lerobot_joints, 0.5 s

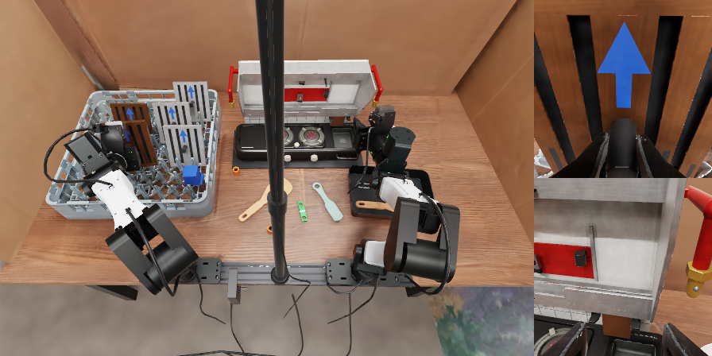R joints -11 72 28 34 -22 -3, 390 -262 242, 98 18 -13, 18 -98 1, 42. L joints 43 64 44 -18 28 23, 297 420 217, 82 12 -55, 13 -99 -2, 16. Camera -196 12 880, 52 1 -86, 1 -100 -1
{"right_j1.pos": -11.0, "right_j2.pos": 72.0, "right_j3.pos": 27.6, "right_j4.pos": 34.2, "right_j5.pos": -21.7, "right_j6.pos": -2.8, "right_grip.pos": 48, "left_j1.pos": 42.7, "left_j2.pos": 64.5, "left_j3.pos": 44.0, "left_j4.pos": -18.3, "left_j5.pos": 27.9, "left_j6.pos": 22.9, "left_grip.pos": 19}

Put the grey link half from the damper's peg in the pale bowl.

{"right_j1.pos": 7.6, "right_j2.pos": 79.7, "right_j3.pos": 27.5, "right_j4.pos": 44.4, "right_j5.pos": 0.9, "right_j6.pos": 1.7, "right_grip.pos": 48, "left_j1.pos": 57.9, "left_j2.pos": 73.8, "left_j3.pos": 51.9, "left_j4.pos": -20.0, "left_j5.pos": 45.8, "left_j6.pos": 36.9, "left_grip.pos": 0}
